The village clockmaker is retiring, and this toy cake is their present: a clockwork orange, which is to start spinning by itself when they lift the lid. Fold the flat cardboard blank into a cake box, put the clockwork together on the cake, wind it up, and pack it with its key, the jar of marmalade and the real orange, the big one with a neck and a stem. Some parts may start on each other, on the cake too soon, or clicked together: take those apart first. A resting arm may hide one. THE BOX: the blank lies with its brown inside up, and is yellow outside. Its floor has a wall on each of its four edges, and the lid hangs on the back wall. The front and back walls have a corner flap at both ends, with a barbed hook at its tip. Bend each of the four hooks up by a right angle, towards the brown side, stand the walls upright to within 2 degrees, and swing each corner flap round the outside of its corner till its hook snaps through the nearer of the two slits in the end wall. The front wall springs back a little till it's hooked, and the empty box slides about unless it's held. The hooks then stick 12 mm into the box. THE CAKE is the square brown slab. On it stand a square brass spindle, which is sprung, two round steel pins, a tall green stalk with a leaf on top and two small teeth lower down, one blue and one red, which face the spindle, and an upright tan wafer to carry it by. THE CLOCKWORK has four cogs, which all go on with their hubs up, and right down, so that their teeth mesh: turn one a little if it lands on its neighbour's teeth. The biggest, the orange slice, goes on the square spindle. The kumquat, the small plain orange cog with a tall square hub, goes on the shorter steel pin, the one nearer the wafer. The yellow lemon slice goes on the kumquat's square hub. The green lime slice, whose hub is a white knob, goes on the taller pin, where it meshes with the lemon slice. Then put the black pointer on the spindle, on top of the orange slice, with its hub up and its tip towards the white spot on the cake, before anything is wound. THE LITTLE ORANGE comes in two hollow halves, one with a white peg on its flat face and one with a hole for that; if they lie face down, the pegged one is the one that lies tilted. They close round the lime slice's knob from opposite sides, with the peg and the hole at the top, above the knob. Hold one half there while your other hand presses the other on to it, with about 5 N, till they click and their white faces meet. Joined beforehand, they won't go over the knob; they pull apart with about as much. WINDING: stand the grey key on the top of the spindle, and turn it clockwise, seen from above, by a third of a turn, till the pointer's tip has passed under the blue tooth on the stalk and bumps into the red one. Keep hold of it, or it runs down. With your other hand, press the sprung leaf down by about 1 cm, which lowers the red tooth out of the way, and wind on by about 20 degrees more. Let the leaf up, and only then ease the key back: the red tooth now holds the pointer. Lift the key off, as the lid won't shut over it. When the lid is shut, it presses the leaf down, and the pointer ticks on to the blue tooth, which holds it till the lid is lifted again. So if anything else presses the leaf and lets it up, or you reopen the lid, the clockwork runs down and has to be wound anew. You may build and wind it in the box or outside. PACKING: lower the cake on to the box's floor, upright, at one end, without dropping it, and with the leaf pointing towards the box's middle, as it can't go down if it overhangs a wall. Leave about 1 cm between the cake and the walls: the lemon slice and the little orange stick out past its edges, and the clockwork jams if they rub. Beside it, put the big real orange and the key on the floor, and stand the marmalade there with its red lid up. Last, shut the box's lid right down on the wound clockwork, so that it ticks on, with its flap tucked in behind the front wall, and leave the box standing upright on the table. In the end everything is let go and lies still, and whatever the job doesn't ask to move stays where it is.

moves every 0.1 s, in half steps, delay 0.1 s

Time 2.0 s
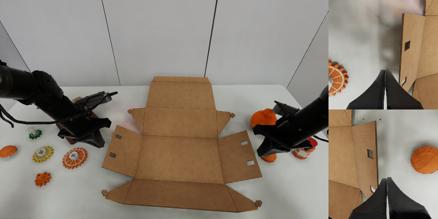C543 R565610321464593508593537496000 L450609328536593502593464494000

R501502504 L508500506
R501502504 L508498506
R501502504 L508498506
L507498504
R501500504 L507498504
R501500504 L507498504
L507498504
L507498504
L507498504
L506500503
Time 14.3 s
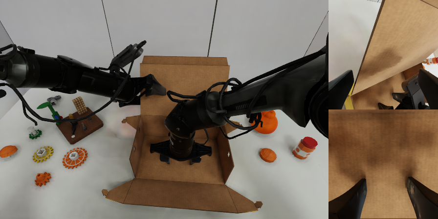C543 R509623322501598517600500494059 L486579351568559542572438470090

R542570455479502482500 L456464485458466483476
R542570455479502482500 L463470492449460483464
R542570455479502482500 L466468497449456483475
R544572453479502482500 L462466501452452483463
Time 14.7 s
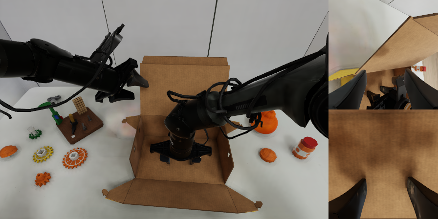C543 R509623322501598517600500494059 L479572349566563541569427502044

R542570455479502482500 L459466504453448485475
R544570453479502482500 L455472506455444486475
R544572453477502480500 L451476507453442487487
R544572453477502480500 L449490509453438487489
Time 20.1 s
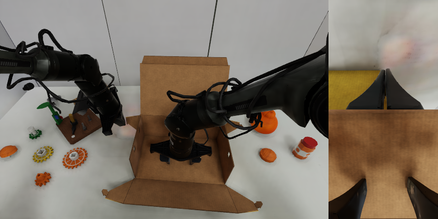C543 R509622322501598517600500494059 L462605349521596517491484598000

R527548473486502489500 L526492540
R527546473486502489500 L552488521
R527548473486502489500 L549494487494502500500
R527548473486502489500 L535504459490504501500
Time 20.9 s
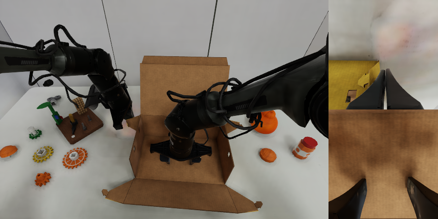C543 R509622322501598517600500494059 L470604348524596513495488599000

R527548473486502489500 L504500462499512484500
R527546473486502489500 L508500463500512483500
R527546473486502489500 L515500462500512483500
R527548473486502489500 L524498462501512484500
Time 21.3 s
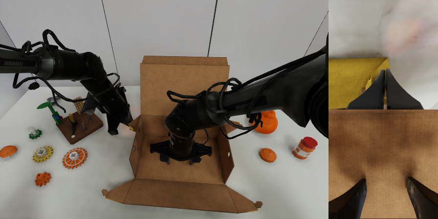C543 R509622322501598517600500494059 L470604343532594512500488599000

R527548473486502489500 L530496467501510487500
R527548473486502489500 L534496472500508489500
R527548473486502489500 L542492477501506490500
R527548473486502489500 L545490480500504492500
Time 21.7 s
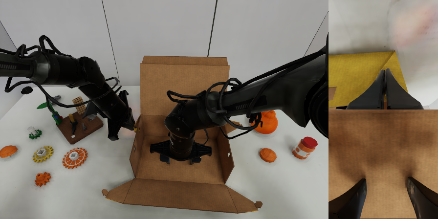C543 R509622322501598517600500494059 L474605340537592511503487599000

R527548473486502489500 L544488484501502493500
R527548473486502489500 L548486486501502490500
R527548473486502489500 L544486487501502490500
R527548473486502489500 L534486489500500492500
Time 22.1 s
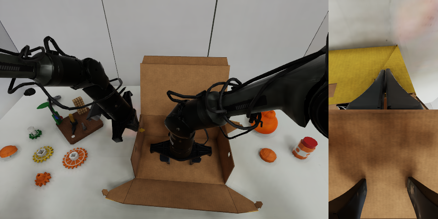C543 R509622322501598517600500494059 L476604339538592511504486599000

R527546473486502489500 L534486489500500492500
R527548473486502489500 L534486489500500492500
R527548473486502489500 L517490491501500493500
R527548473486502489500 L500492494501500496500
R527548473486502489500 L484496499501500499500
R527548473486502489500 L469498500501500501500
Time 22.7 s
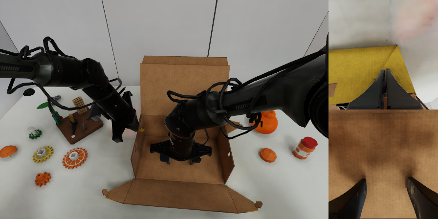C543 R509622322501598517600500494059 L476604339538592511504486599000

R527546473486502489500 L439508468506504511500
R527548473486502489500 L415514429510510521500
R527548473486502489500 L405520403516518527500
R527548473486502489500 L405522394518524530500
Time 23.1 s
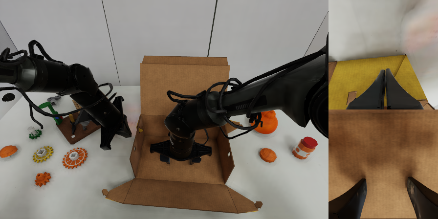C543 R509622322501598517600500494059 L465606329531594512509484598000

R527548473486502489500 L426522387518534527500
R527548473486502489500 L446520378520544525500
R527548473486502489500 L474518376521554521500
R527548473486502489500 L490518377523560517500
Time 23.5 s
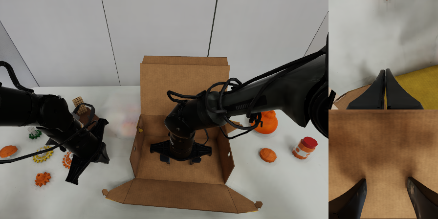C543 R509622322501598517600500494059 L455610309520597515532479592000

R527548473486502489500 L498514400520556511500
R527548473486502489500 L501510419517548508500
R527548473486502489500 L500504455511530503500
R527548473486502489500 L500500480507516501500
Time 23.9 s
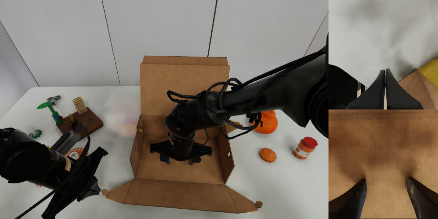C543 R509622322501598517600500494059 L455611295519597517555475579000

R527548473486502489500 L499500496504506499500
R527548473486502489500
R527546473486502489500
R527548473486502489500
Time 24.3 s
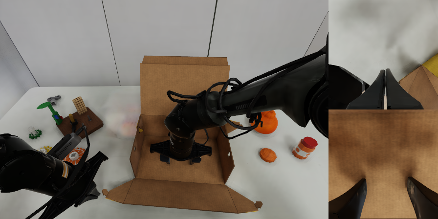C543 R509622322501598517600500494059 L455611294519596518559474576000

R527548473486502489500
R527548473486502489500
R527546473486502489500
R527548473486502489500
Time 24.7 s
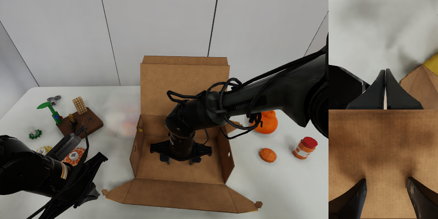C543 R509622322501598517600500494059 L455611293520596519560473575000

R527548473486502489500
R527548473486502489500
R527548473486502489500 L511498503499502499500
R527548473486502489500 L521496504497506497500
R527548473486502489500 L524492510497504497500
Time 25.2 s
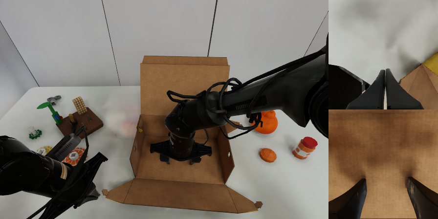C543 R509622322501598517600500494059 L456611293521596519560472575000

R527548473486502489500 L524490513
R527548473486502489500 L523492508
R527548473486502489500 L524496504
R527548473486502489500 L523500503
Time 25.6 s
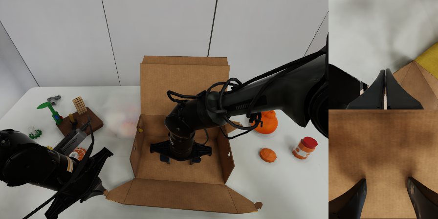C543 R509622322501598517600500494059 L460609296523595519560471575000

R527548473486502489500 L521504501
R527548473486502489500 L511504500
R527548473486502489500 L507504499
R527548473486502489500 L484502501
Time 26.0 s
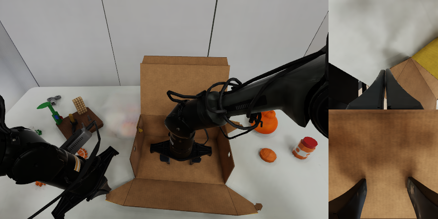C543 R509622322501598517600500494059 L462610296523596518560471575000

R527548473486502489500 L466502506
R527548473486502489500 L472504486
R527548473486502489500 L486506463
R527548473486502489500 L501508448
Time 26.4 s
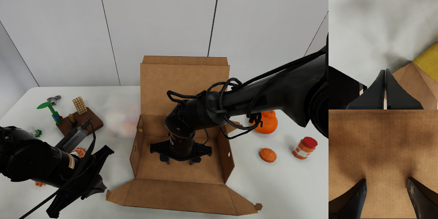C543 R509622322501598517600500494059 L459610295522596518560472575000

R527548473486502489500 L507508445
R527548473486502489500 L537514449
R527548473486502489500 L566522450500500500500
R527548473486502489500 L568512483501500496500
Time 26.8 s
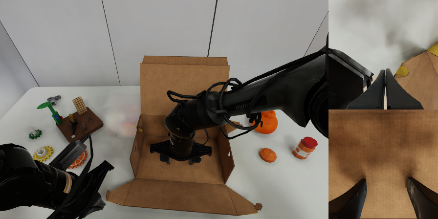C543 R509622322501598517600500494059 L463612285522596517561473574000

R527548473486502489500 L554500514503498494500
R527548473486502489500 L534482534
R527548473486502489500 L523472537
R528548474486502489500 L514468540
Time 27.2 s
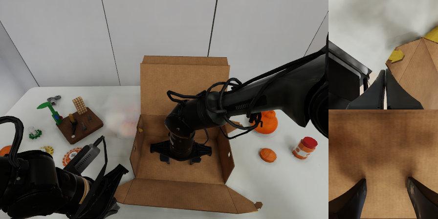C543 R509622322501598517600500493059 L469611287523596518560472575000

R527548473486502489500 L513466544
R527548473486502489500 L511466551504502499500
R527548473486502489500 L510468552
R527548473486502489500 L507472552
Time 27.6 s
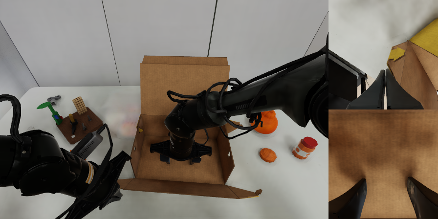C543 R509622322501598517600500493059 L470606294524595519560470574000

R527548473486502489500 L507476549
R527548473486502489500 L506482551500500503500
R527548473486502489500 L507486552
R527548473486502489500 L504492555
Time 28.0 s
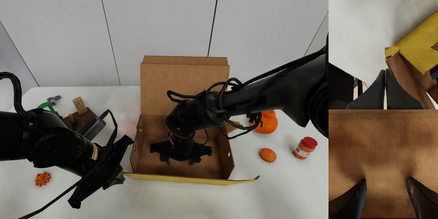C543 R509622322501598517600500493059 L471603301524595519560470574000

R527548473486502489500 L503496557501500501500
R527548473486502489500 L501498547
R527548473486502489500 L500500537
R527548473486502489500 L497500534
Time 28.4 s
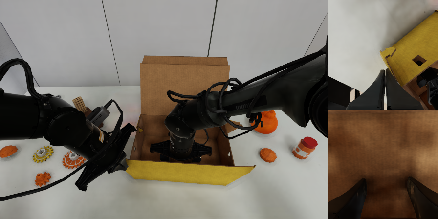C543 R509622322501598517600500493059 L472603308524595519560470574000

R527548473486502489500 L497498537
R527548473486502489500 L499496538
R527548473486502489500 L499496538
R527548473486502489500 L506496540
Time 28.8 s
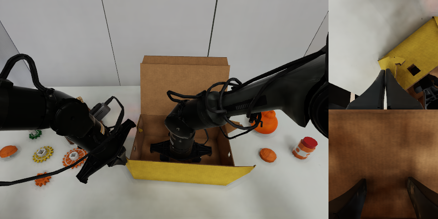C543 R509622322501598517600500493059 L470603312523596518561472574000

R527548473486502489500 L513496541
R527548473486502489500 L524492538
R527548473486502489500 L533490532504500496500
R527548473486502489500 L540490525504498493500
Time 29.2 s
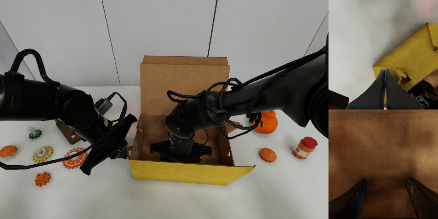C543 R509622322501598517600500493059 L471603317523596519560471574000

R527548473486502489500 L544490518504500493500
R527548473486502489500 L545490514504500493500
R527548473486502489500 L550486513504500490500
R527548473486502489500 L544488513504500490500
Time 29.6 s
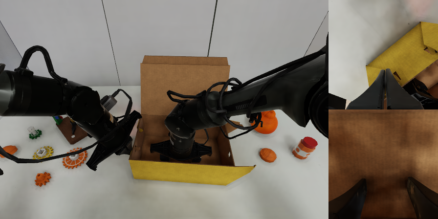C543 R509622322501598517600500493059 L473603318523595519560471574000

R527548473486502489500 L545486514507500490500
R527548473486502489500 L544486513507500490500
R527548473486502489500 L542488511507500490500
R527548473486502489500 L524492507503502494500
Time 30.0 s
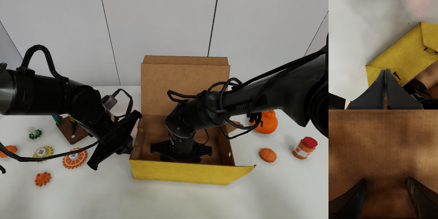C543 R509622322501598517600500493059 L474603318523595519560471575000

R527548473486502489500 L507498504501502499500
R527548473486502489500 L490504501499502501500
R527548473486502489500 L473508499496500504500
R511520489494500494500 L476508499
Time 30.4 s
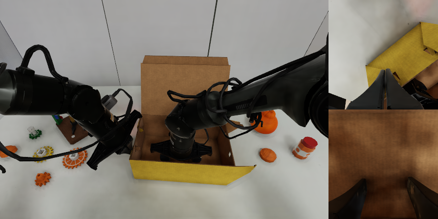C543 R509622322501598517600500493059 L473603319523596518560471574000

R496492507501500501500 L484506496
R497482506 L493502496
R500474503 L497500494
R500436503500498503496 L497474494503502500514
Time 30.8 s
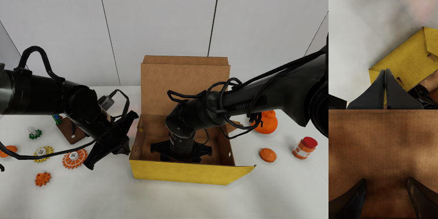C543 R509622322501598517600500493059 L471604319522596518560472575000

R499400501503496506500 L499446496504504499510
R500372492509486514474 L510416504516508496540
R503362483513476521476 L523396514524514493534
R508370455516464524464 L557414539525522494536
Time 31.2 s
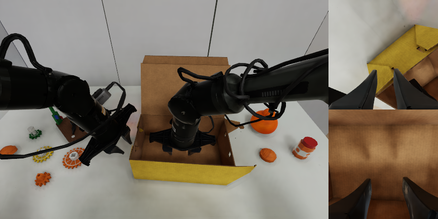C543 R508604321493597522600507500034 L472593319526594524560465572041

R515384431516458521475 L585440559521526499519
R521416402513452516478 L599496548513540513509
R517438384511446514490 L600544530504552527500
R522470373509444511500 L586576501500566542500
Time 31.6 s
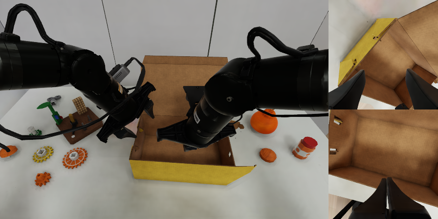C543 R512588307477594526595516526000 L488588328530591527573460555060

R527490368507442510500 L576588486500574551500
R552514391506454506500 L566590476502580555500
R573528412504466504500 L562590474504580555500
R595540462501492499500 L548584477504568547500
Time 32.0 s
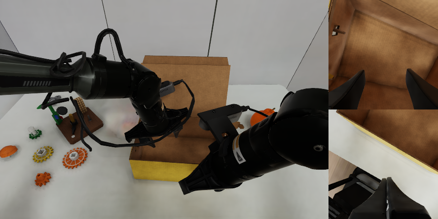C543 R520589288468593521584517551000 L500603325514597517597483519060

R606548504499512496500 L537580483504554538500
R609550541493530493500 L521570493503532523500
R606550558490536493500 L508564500501516513500
R599546562487538493500 L503540503501506507500
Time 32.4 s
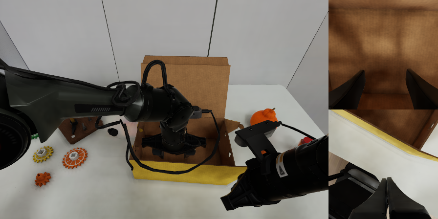C543 R539598291475595521591515539000 L504616322503599515600498496060

R596548562484536493500 L506518506
R579542551484530496500 L503504506
R562532545489522500500 L504500504
R534514534496514501500 L504500504
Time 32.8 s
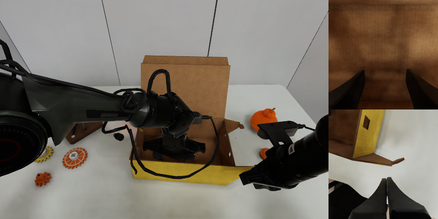C543 R553605297483597515597514520000 L504619322502599515600499495060

R514504523500506503500 L504498504
R501498516 L504500504
R499496513 L504500504
R499496513 L504500504
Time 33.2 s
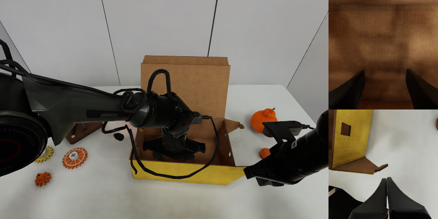C543 R555606299483597515597515518000 L504619322502599515600499495060

R499496513 L504500504
R499496513 L504500504
R499496513 L504498504
R499498507 L503498503
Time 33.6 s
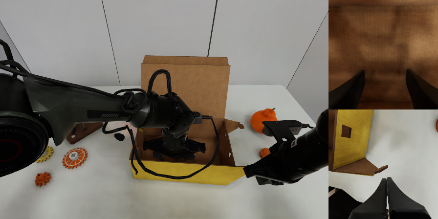C543 R555606300482597515597515518000 L504619322502599516600499494060

hold
hold
hold
R500500503 L501514499
R501502504 L504526499500502500500
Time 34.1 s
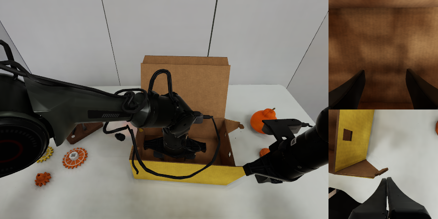C543 R555606300482597516597515518000 L504619323502599517600500494060

R500502506 L504528499
R501500507 L504524499
R501500507 L496520493499500501500
R500500506 L489520489496500504500
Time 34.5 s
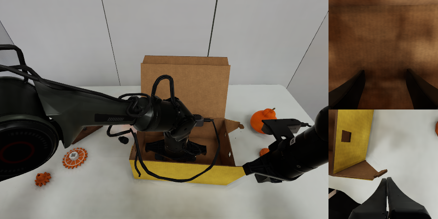C543 R555606301482597516597515518000 L505622323502599517600499493060

R500500506 L482534482492498509500
R500500506 L474546475489498511500
R500502506500502500500 L469556469486498514500
R500502506 L465568465483498517500
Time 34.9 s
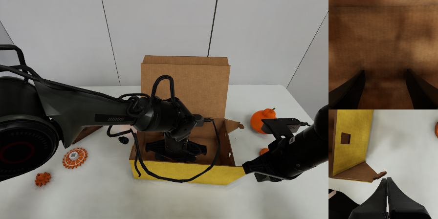C543 R555607301482597515597515518000 L505622323502599517600499493060

R500500514 L463566466484498516500
R499498524 L465564468486498517500
R494498525 L465564468486498517500
R493498521 L465564468484498516500
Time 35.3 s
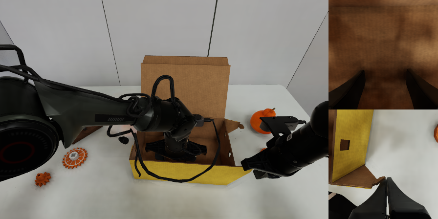C543 R555607304482597515597515518000 L505622323502599517600499493060

R483498514 L466564466484498516500
R473498507 L466564466484498516500
R477500503 L465564468486498517500
R487500501 L465564468486498517500
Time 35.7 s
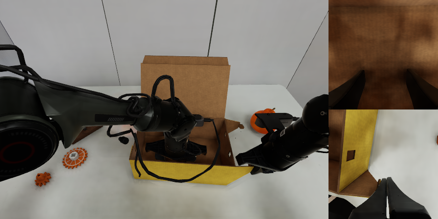C543 R553607306482597516597515517000 L505622323502599517600499493060

R507500504 L465564468484498516500
R524500507 L466564466484498516500
R523500491 L466564466484498516500
R517500475 L465564468486498517500
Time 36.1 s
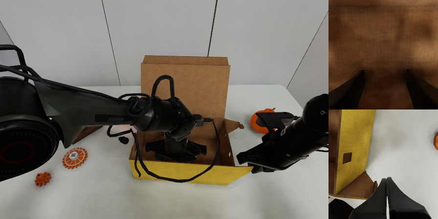C543 R555607307482597517597515516000 L505622323502599517600499493060

R507500450 L465564468486498517500
R501500436 L465564468484498516500
R476494448 L466564466484498516500
R452490463 L466564466484498516500
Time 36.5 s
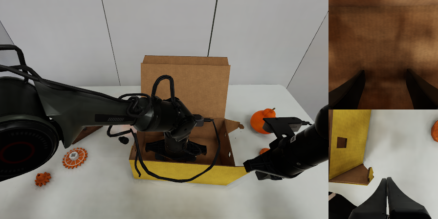C543 R555606301482597517597515517000 L505622323502599517600499493060

R453486499501502501500 L465564468486498517500
R470486524506502500500 L465564468486498517500
R487488538504510501500 L465564468484498516500
R497494537500520503500 L466564466484498516500
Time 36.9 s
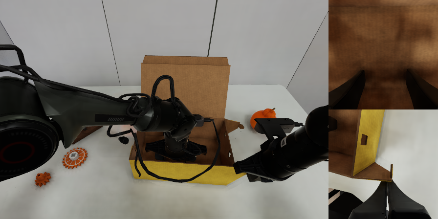C543 R549605302481597518597516516000 L505622323502599517600499493060

R499496533497528506500 L466564466484498516500
R500496531496534507500 L465564468486500517500
R496496533496536507500 L465564468486498517500
R493496533493538507500 L465564468484498516500
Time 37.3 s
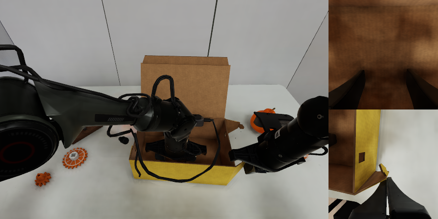C543 R549605306482597518598519501000 L505622323502599517600499493060

R483496534493538507500 L466564466484498516500
R476496535493538507500 L466564466484498516500
R469496528494530508500 L465564468486498517500
R465496521496522507500 L465564468486500517500
